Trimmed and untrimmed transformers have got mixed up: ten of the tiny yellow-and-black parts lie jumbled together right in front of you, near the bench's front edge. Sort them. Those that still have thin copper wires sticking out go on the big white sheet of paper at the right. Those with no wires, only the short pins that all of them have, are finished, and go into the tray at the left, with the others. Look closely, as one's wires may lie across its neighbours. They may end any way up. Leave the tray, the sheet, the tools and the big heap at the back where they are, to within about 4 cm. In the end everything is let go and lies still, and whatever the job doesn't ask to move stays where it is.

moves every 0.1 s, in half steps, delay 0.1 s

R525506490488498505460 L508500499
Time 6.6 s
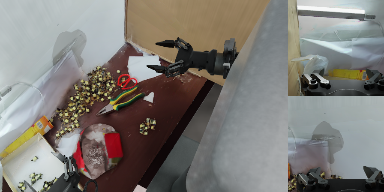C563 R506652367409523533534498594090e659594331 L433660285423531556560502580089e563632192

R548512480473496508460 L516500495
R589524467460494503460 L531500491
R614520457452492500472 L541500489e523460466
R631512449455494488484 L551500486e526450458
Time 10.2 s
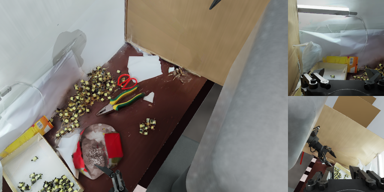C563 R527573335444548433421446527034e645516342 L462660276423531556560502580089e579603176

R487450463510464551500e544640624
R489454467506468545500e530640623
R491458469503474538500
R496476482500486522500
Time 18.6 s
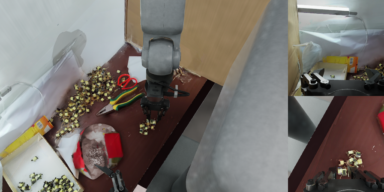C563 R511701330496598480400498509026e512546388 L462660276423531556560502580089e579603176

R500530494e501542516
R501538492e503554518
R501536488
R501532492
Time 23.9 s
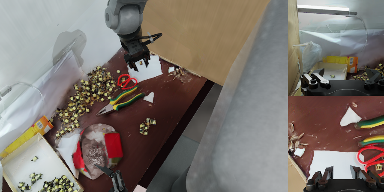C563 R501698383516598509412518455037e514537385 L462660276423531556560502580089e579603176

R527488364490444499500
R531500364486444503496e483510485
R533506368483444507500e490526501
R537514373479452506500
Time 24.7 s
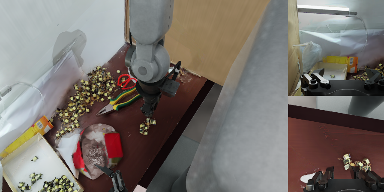C563 R509700337504600497462499408034e507542380 L462660276423531556560502580089e579603176

R509504487
hold
hold
hold
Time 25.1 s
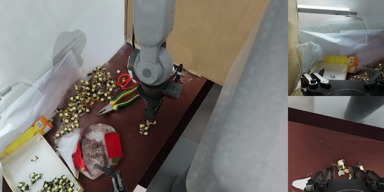C563 R511701334504600494464496407034e508546383 L462660276423531556560502580089e579603176

R504508498
R504518498
R504530500e506548525
R502538500e510558529
R502536496
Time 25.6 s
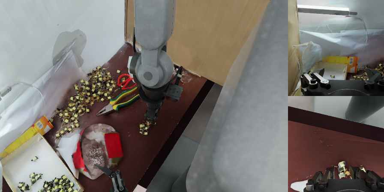C563 R511705334504600494465496406034e508550384 L462660276423531556560502580089e579603176

R502532498
R500522500e509536517
R502516500e512532521
R500508496500502500474
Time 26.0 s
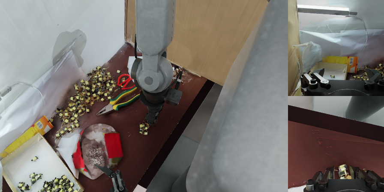C563 R512710334504600494465496406034e509558387 L462660276423531556560502580089e579603176

R498502498500502500474
R496500500500500500483
R498500502500500500493
R498500502500500500493
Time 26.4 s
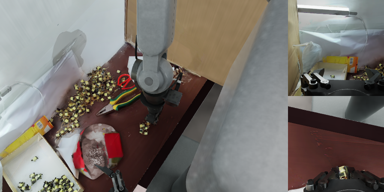C563 R512711333505600494464496407016e510559389 L462660276423531556560502580089e579603176

R498500502500500500493
R498490502
R498480500
R498460504
R497444510e530458525
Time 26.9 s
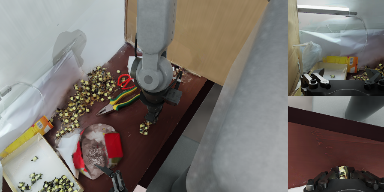C563 R512708334505600494464496407016e511557390 L462660276423531556560502580089e579603176

R491442533e543448534
R486448551
R482464571
R482476577
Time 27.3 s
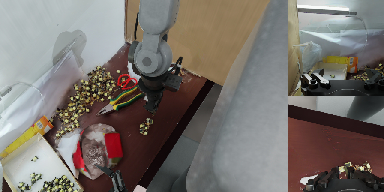C563 R511698340505600493465496406016e518548395 L462660276423531556560502580089e579603176

R488488551
R492494521
hold
hold
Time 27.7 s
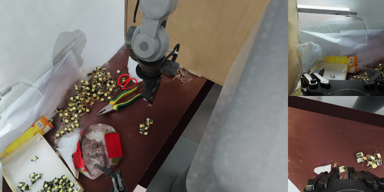C563 R509696348505600494464496407016e524543398 L462660276423531556560502580089e579603176

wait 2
R497486510501512492490
R492470519503524484490
R468458542503538482490
R461454557502546478490
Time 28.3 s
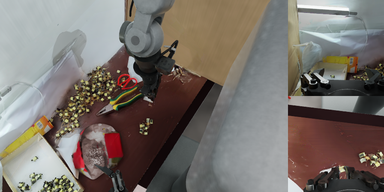C563 R510692351513599493453501412016e525541398 L462660276423531556560502580089e579603176

R452464574501556482490
R447474578501560488490
R457490579502562494490
R461500579506564499490e529502518
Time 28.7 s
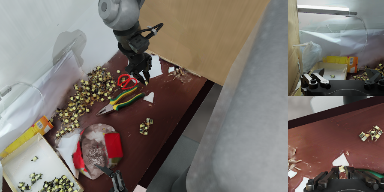C563 R503686363522597486423508437016e531538401 L462660276423531556560502580089e579603176

R472514576510564503490e527504518
R474524576515560507490
R484534567519558508490
R489540559521558508490
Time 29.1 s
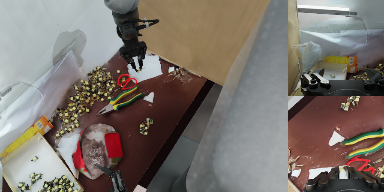C563 R497689378512598487403509477016e536540404 L462660276423531556560502580089e579603176

R496546550524556506490
R498550544526554504490
R500550530524548502490
R500548522522544500490
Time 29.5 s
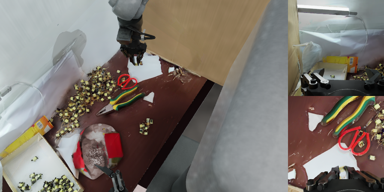C563 R495697389505600502402504519016e536545406 L462660276423531556560502580089e579603176

R499546514516532499490e455534482
R499546508512522499490e448526476
R503540512508510497490
R503536506
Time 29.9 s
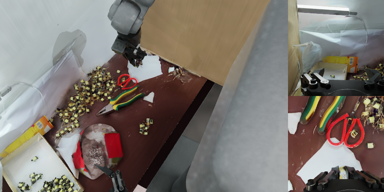C563 R494706392506599512409500541016e530552404 L462660276423531556560502580089e579603176

R502522502500500498515e477508486
R502508500502500500515e481498486
R500500502502500500512
hold
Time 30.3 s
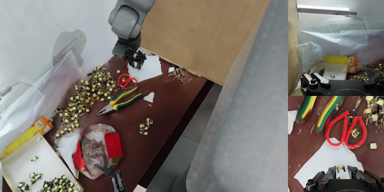C563 R495709393506599513409500541026e526554402 L462660276423531556560502580089e579603176

hold
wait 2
R501482492
R501462484
R506450452492516503508e509452493
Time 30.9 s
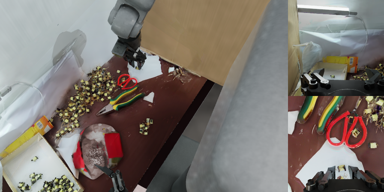C563 R495707392507599513409501542029e527552402 L462660276423531556560502580089e579603176

R510448427483532507508e522452502
R518458405483540509506
R521470387483548513500
R531484372483550513500e530510521
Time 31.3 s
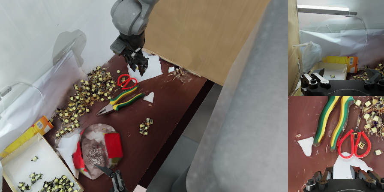C563 R497698377503600503422501562036e531546404 L462660276423531556560502580089e579603176

R539492371485552511500e507514509
R544500381493552507495
R546506381496554506495
R549512390498548500500e455552484
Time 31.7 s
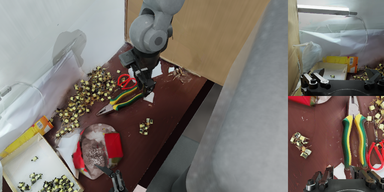C563 R502697354493600498453499588035e534551406 L462660276423531556560502580089e579603176

R549516398500542496500e438552471
R533516418502530496500
R528516432498520496500
R515510463498510498500
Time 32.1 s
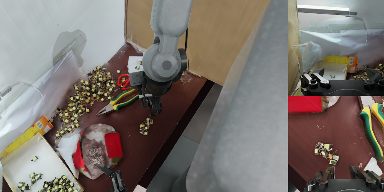C563 R509700337494600501481498598032e525561403 L462660276423531556560502580089e579603176

R509504483
R502500494
R502500496
hold
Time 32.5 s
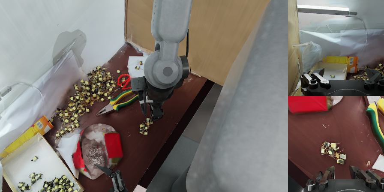C563 R510701334494600500484499599032e523564402 L462660276423531556560502580089e579603176

hold
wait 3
R498508500
R498518500
R498530500
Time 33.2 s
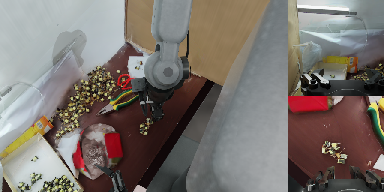C563 R510702333494600500483499599032e523565401 L462660276423531556560502580089e579603176

R500540500
R502538502
R502532502
R502522500
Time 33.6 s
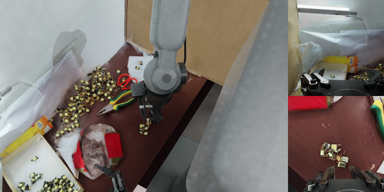C563 R509708333494600500484499599032e521569400 L462660276423531556560502580089e579603176

R502516500
R502510500500500500475
R500504502500500500475
R500502502500500500484
